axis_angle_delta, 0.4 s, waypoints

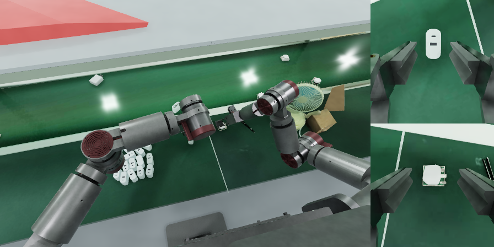R 459 -191 59, 42 7 -90, 16 -99 0, 59. L 422 -19 76, 24 -9 -97, -35 -94 0, 43. Camera 28 101 833, 51 -12 -85, -22 -97 0

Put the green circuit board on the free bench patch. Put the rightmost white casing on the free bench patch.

right position: -0.6 0.0 3.4; rotation: 0.51 -0.84 -0.16 0.4; gripper: 6.0
left position: 0.1 0.0 3.2; rotation: 0.07 -0.36 -0.93 0.2; gripper: 4.4
